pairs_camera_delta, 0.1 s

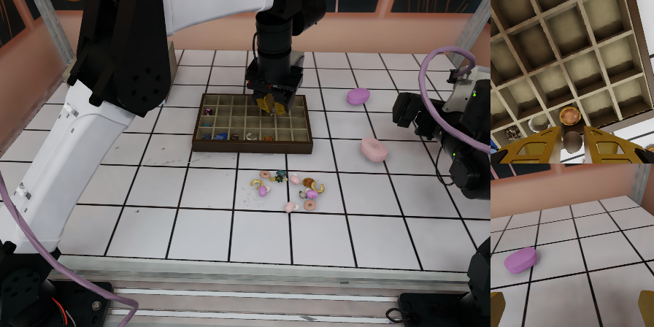R 360 -110 611, 14 -54 83, 98 19 -4, 93. L 59 -112 637, 8 61 79, 92 27 -30, 11. Camera 468, -1 -69 -72

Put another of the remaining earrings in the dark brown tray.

R: position x=+0 y=+0 z=+0 rotation rx=+0.1 ry=+0.0 rz=+0.0 | L: position x=-5 y=-10 z=+11 rotation rx=-0.5 ry=+5.1 rz=+6.7 grip=-2
